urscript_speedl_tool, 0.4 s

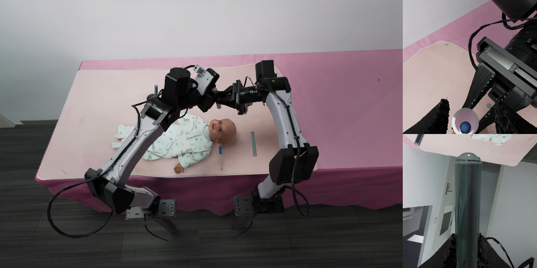R 63 618 512, -91 40 15, -8 18 -98, 18. L 51 556 501, 75 33 57, 61 -2 -79, 39. Camera 941, 0 86 51, 100 0 0

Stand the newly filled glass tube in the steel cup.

speedl(in_tool([0.000, 0.000, 0.000, 0.00, 0.00, -0.01]), a=5) # right
rq_move(225) # right
speedl(in_tool([0.001, 0.000, 0.001, 0.00, 0.00, 0.01]), a=5) # left
rq_move(146) # left
